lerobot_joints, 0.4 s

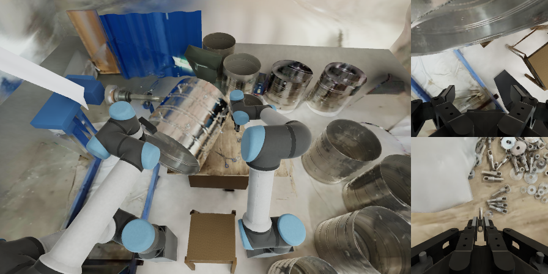R joints -179 -59 92 -120 -99 108, 629 -195 70, -5 -15 -99, -96 27 1, 9. L joints -205 -117 117 -89 -90 17, 324 310 310, 0 0 -100, -67 -74 0, 85. Camera -126 40 1070, 57 -2 -82, -3 -100 0
{"right_j1.pos": -178.6, "right_j2.pos": -58.9, "right_j3.pos": 92.4, "right_j4.pos": -120.3, "right_j5.pos": -98.6, "right_j6.pos": 107.7, "right_grip.pos": 11, "left_j1.pos": -204.8, "left_j2.pos": -117.5, "left_j3.pos": 116.7, "left_j4.pos": -89.2, "left_j5.pos": -89.8, "left_j6.pos": 17.4, "left_grip.pos": 100}

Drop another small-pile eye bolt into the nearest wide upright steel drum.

{"right_j1.pos": -178.8, "right_j2.pos": -59.6, "right_j3.pos": 93.4, "right_j4.pos": -120.8, "right_j5.pos": -98.6, "right_j6.pos": 107.5, "right_grip.pos": 0, "left_j1.pos": -204.8, "left_j2.pos": -117.5, "left_j3.pos": 116.7, "left_j4.pos": -89.2, "left_j5.pos": -89.8, "left_j6.pos": 17.4, "left_grip.pos": 100}
